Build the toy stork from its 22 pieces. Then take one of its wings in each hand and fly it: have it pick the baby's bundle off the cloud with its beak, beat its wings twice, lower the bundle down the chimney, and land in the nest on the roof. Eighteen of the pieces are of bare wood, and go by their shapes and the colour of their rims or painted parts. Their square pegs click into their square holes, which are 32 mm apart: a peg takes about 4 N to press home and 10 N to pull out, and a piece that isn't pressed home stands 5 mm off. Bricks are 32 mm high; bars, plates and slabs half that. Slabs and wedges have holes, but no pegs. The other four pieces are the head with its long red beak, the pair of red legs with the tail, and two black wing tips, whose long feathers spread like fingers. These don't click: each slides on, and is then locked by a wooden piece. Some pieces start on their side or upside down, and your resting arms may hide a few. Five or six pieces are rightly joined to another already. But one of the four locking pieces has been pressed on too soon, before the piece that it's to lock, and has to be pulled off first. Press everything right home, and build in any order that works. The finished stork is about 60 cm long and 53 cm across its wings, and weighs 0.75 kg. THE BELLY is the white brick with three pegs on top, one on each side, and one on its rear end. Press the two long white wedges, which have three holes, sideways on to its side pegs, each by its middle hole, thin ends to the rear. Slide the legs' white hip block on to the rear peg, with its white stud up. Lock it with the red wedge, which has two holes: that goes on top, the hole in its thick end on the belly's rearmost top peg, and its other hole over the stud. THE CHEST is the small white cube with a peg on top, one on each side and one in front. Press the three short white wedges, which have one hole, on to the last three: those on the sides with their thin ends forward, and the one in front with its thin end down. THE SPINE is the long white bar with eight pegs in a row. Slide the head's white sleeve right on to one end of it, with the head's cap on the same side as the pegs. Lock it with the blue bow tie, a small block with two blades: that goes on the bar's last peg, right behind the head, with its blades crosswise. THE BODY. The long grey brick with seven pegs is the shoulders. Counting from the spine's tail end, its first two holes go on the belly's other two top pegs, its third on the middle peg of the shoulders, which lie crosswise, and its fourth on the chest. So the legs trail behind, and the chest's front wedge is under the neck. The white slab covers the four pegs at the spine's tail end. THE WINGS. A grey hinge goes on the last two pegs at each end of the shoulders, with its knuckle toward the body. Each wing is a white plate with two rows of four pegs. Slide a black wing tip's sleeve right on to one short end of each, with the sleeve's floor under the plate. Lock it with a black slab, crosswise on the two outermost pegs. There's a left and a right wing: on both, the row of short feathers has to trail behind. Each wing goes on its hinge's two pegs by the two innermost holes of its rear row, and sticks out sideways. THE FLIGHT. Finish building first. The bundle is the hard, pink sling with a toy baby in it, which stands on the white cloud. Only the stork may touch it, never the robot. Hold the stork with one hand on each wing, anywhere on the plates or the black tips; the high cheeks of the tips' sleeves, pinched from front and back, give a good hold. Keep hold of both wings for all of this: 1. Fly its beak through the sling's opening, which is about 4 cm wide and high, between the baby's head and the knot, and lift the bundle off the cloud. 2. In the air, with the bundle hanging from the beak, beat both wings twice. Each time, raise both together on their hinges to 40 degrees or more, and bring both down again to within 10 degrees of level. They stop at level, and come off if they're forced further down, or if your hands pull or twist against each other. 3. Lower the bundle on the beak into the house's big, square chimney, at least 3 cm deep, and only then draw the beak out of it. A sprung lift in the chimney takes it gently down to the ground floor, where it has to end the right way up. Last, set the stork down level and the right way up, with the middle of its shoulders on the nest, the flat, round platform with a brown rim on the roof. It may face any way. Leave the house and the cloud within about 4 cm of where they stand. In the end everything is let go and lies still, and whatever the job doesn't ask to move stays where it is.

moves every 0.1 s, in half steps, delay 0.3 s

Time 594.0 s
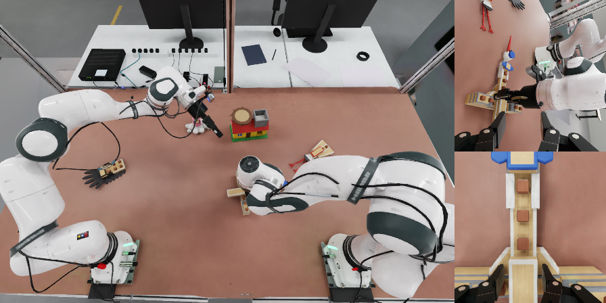C564 R524750320506600501516500401051e594602277 L492686364566546440512415448046e363627323

R504420496496440500500
R508444496494404500500
R512468498492380500500
R516488500490366500500
